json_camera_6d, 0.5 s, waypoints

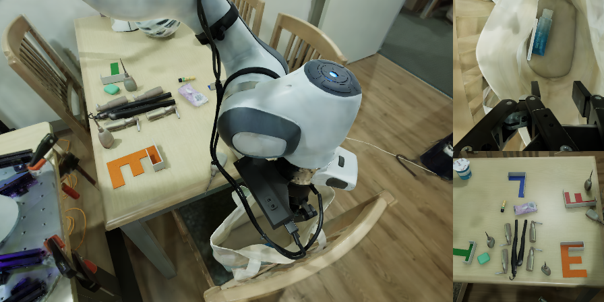R 128 127 545, 1 62 78, -44 -70 56, 40. Camera 584, 0 -63 -78
{"arm": {"position": [0.128, 0.127, 0.545], "rotation": [-0.898, 0.348, -0.268, -0.439, -0.701, 0.561], "gripper": 0.040}}

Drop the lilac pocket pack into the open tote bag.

{"arm": {"position": [0.066, 0.025, 0.599], "rotation": [-0.988, 0.094, -0.121, -0.148, -0.793, 0.592], "gripper": 0.041}}
